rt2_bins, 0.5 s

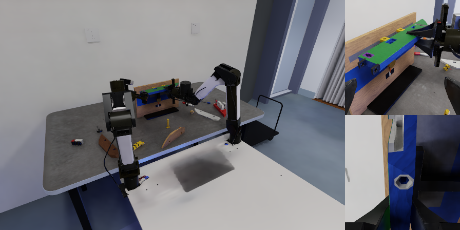R 455 -104 201, 96 27 -2, -1 -1 -100, 15. L 340 104 251, 56 -80 -23, -82 -58 1, 88. Camera -577 430 666, 75 -43 -49, -50 -87 0

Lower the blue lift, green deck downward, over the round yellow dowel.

0 92 141 129 179 137 147 255 128 128 128 128 128 128 0
